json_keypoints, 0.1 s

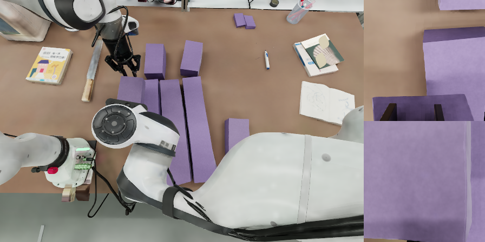R 72 238 143, 14 31 -94, -1 -95 -31, 0. L 332 244 164, -26 -3 -96, 3 -100 3, 39. Camera -29 15 695, 28 -1 -96, 1 -100 1
{"right": {"points": [55.7, 200.5, 256.3, 72.4, 247.2, 146.6, 72.1, 228.2, 140.3]}, "left": {"points": [363.8, 247.8, 279.3, 333.1, 214.4, 164.3, 331.6, 273.8, 162.8]}}

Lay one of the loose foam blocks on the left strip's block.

{"right": {"points": [143.0, 179.9, 260.6, 161.5, 230.2, 152.8, 161.2, 211.5, 145.8]}, "left": {"points": [428.0, 229.2, 266.1, 398.9, 199.7, 149.6, 398.9, 259.2, 149.8]}}
